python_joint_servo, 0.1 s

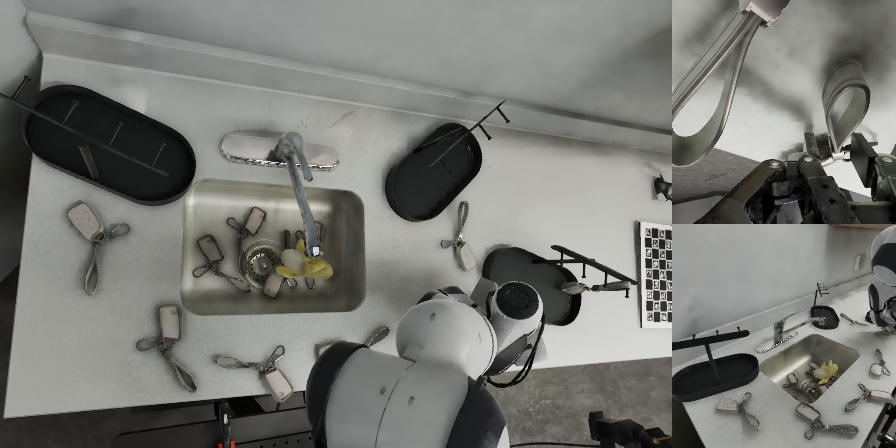R joints 7 62 -57 -121 24 168 74, 314 -566 175, -28 -62 -74, 83 -55 14, 30. Camera 441 204 1018, 15 -36 -92, -4 -93 36
arm.servo_j([0.131, 1.074, -0.994, -2.113, 0.426, 2.932, 1.299])
arm.gripper.move(0.030)

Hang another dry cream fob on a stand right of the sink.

arm.gripper.move(0.000)
